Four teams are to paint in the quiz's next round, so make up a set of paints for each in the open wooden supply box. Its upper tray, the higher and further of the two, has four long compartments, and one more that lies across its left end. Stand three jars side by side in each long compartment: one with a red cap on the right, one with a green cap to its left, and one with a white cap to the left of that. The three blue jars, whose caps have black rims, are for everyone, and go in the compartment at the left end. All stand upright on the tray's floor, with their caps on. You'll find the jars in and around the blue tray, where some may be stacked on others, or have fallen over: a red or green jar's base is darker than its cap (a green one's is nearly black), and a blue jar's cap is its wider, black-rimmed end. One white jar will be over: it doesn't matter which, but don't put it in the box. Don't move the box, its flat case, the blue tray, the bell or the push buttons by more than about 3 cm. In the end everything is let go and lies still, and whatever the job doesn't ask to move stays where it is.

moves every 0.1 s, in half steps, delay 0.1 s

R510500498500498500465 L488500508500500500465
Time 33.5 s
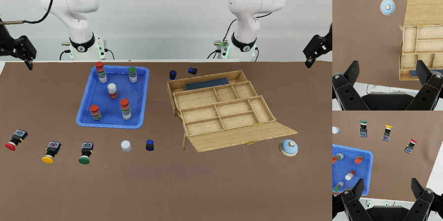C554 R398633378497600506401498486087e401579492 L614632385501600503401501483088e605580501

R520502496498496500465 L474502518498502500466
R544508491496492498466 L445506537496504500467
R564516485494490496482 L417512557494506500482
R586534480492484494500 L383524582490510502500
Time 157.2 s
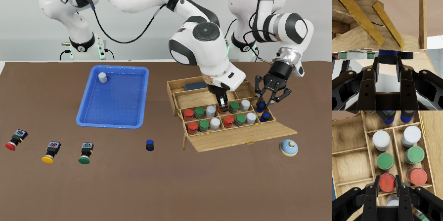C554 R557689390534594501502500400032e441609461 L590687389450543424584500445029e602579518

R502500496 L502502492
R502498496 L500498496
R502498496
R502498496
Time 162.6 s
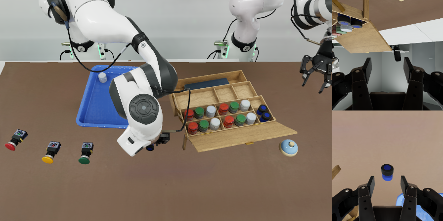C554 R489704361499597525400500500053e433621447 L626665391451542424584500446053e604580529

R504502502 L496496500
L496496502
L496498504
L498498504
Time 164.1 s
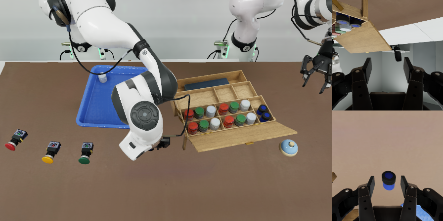C554 R490711360500597525400500500053e434623446 L626664390450542424584500445053e604579528

R496518502
R496504502
R496496502
R496496502
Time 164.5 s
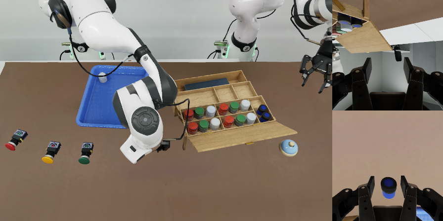C554 R490716361500597525400500501053e434624445 L626664391450542424584500445053e604580529

R496496502
R496496502
R496496502
R496496502
R496496502
R496496502
R496496502
R496496502
R496496502
R496496502
R496498502
hold
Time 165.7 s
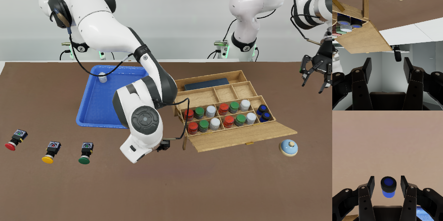C554 R490716361500597525400500500053e434624446 L626664391451542424584500445053e604580529

hold
hold
hold
hold
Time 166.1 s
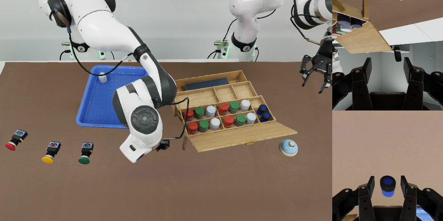C554 R489716361500597525400500500053e434623446 L626664391451542424584500445053e604580529

hold
R500500500500500500467
R500500500500500500467
R500500500500500500467
R500500500500500500484
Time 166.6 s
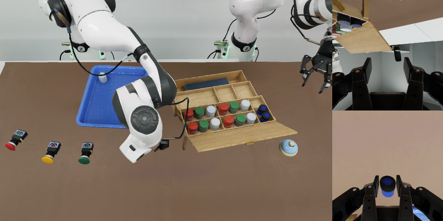C554 R489716361500597525400500500036e434623446 L626664391451542424584500446053e604580529

R500500500500500500491
R500500500500500500491
R500500500500500500491
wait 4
R500484500
R500468500
R506432500496500500490
R510400504490500500490
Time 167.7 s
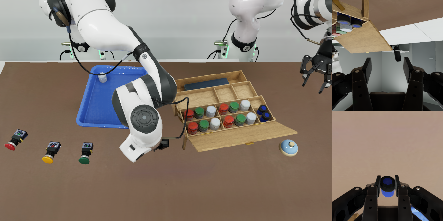C554 R489715361500597525400500500029e434623446 L626664391451542424584500446053e604580529

R534366517478498500490
R557344531466496499490
R591348548452496499490
R613360564444498499490
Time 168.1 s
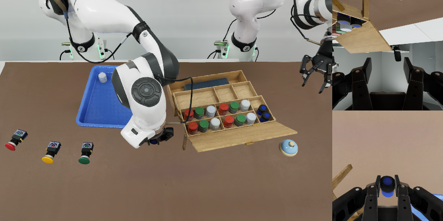C554 R495696359503599512400503496029e433613453 L626664391451542424584500446053e604580529

R631388574438498499490
R637410578434498497490
R643432577432498495490
R645446571430498493490
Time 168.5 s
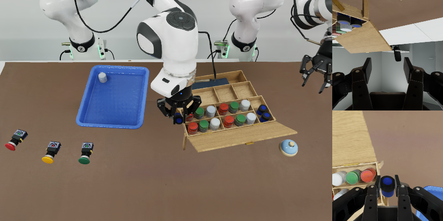C554 R517677368505598479400503490029e435598470 L626664391451542424584500446053e604580529

R647460565428500491490
R651468559428500489490
R657478557430498487490
R663484553430498487490
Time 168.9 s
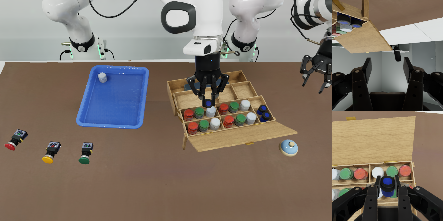C554 R541670380510582444401501485029e439594481 L626664391451542424584500446053e604580529

R671494547432498487490
R681506541434498487490
R681516531440498487490
R678520521444502487490
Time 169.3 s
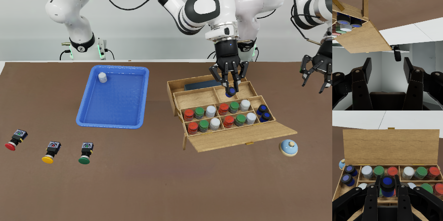C554 R563671393516560421402500479029e449598488 L626664391451542424584500446053e604580529

R654520509452504489490
R636516502460504487490
R604506494468504487490
R580496489474504488490
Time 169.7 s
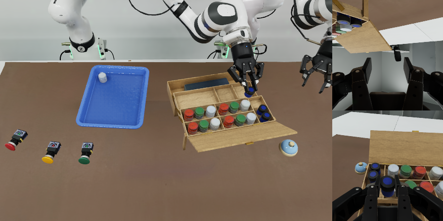C554 R582677398519544412403497478029e463610492 L626664391451542424584500446053e604580529

R554484485480504490490
R540476485486504490490
R530474489488506490490
R526474490488506490490
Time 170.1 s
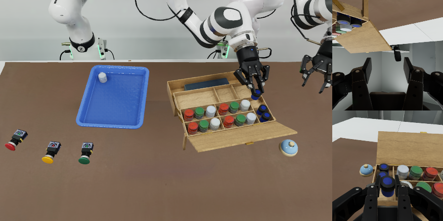C554 R587679398520539410403497477029e467617492 L626664391451542424584500446053e604580529

R524478490490506492490
R522482492490504492490
R524482494490504492490
R522480496492502492490
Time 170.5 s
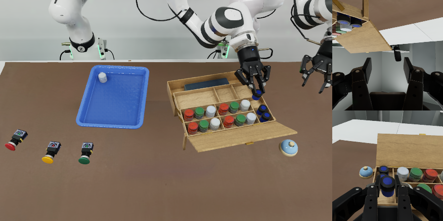C554 R587679397519538409402497479029e468618492 L626664391451542424584500446053e604580529

R520478498494500494490
R512478498
R504484498
R498490498
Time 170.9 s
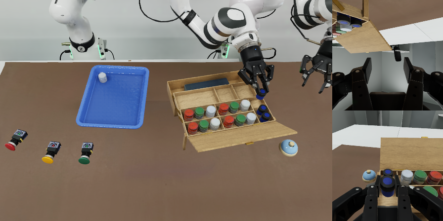C554 R591677397519534408402499479029e470621492 L626664391451542424584500446053e604580529

R494498500
R494502502
R494502502
R494502502
R494502502
R494502502
R494502502
R494502502
R494502502
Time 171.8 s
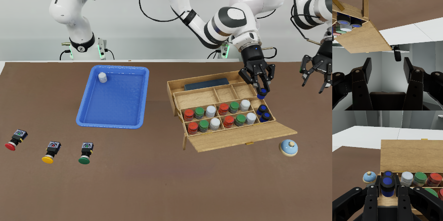C554 R591676397519533408402500479029e470621492 L626664391451542424584500446053e604580529

R496500502
hold
hold
hold
